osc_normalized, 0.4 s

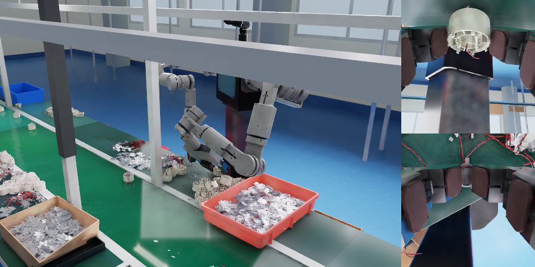R 248 -76 32, -1 -1 -100, -12 -99 1, 20. L 151 81 28, -58 -40 -71, 57 -82 0, 49. Camera 857 1739 889, -32 -88 -34, -94 34 0

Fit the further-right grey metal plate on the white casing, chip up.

[-0.006, 0.002, 0.046, 0.000, 0.002, 0.330, 0.61, 0.150, -0.153, 0.004, 0.000, 0.000, 0.000, 0.06]
